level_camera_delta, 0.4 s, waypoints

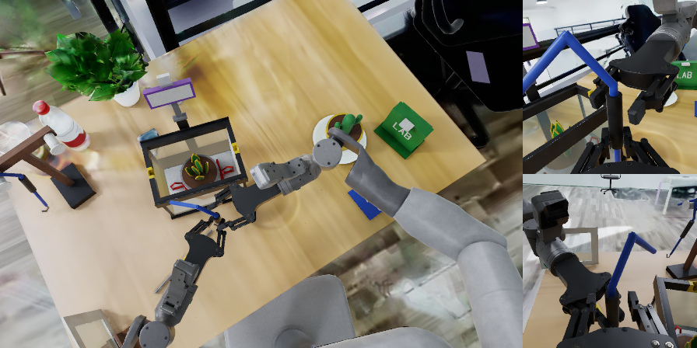R -89 780 164, -88 19 -44, -46 -9 88, 39. L -96 822 164, 43 2 90, 90 7 -43, 16. Camera 1025, 0 95 31, 100 0 0

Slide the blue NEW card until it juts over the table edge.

R524493512500500500501 L500500500500500500484
